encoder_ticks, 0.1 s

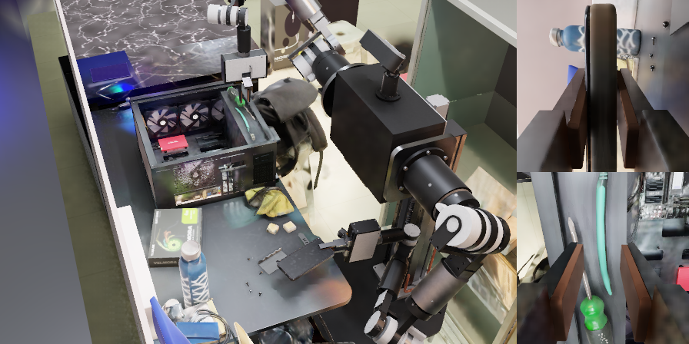R joints 56 58 -32 -108 135 82 -26, 301 -370 300, 0 0 -100, 100 -9 0, 20. L joints 58 91 40 -114 72 132 3, 243 151 85, 100 -7 6, 5 -6 -100, 12. Camera 821 1153 1392, -26 -70 -66, -94 35 0
2688,2711,1684,824,3580,2981,1750,20,2702,3082,2506,746,2865,3547,2081,12

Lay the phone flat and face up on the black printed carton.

2688,2711,1684,824,3580,2981,1750,18,2602,3118,2478,730,2735,3515,2000,0
